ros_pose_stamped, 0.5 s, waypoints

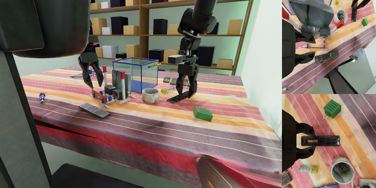R 367 -418 31, 1 -1 -100, 55 84 0, 46. L 234 15 82, -21 -35 -91, -86 52 0, 36. Camera -361 -415 321, 88 28 -38, 31 -95 0
right_pose: {position: {x: 0.3672, y: -0.4176, z: 0.0312}, orientation: {x: 0.285, y: 0.958, z: -0.001, w: 0.005}}
right_gripper: {position: 0.0463}
left_pose: {position: {x: 0.2337, y: 0.0151, z: 0.0819}, orientation: {x: 0.481, y: -0.852, z: 0.103, w: 0.182}}
left_gripper: {position: 0.0358}

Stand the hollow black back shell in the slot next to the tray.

right_pose: {position: {x: 0.4038, y: -0.3166, z: 0.1326}, orientation: {x: 0.188, y: 0.972, z: 0.141, w: 0.016}}
right_gripper: {position: 0.0009}
left_pose: {position: {x: 0.2337, y: 0.0152, z: 0.0819}, orientation: {x: 0.481, y: -0.852, z: 0.103, w: 0.181}}
left_gripper: {position: 0.0360}
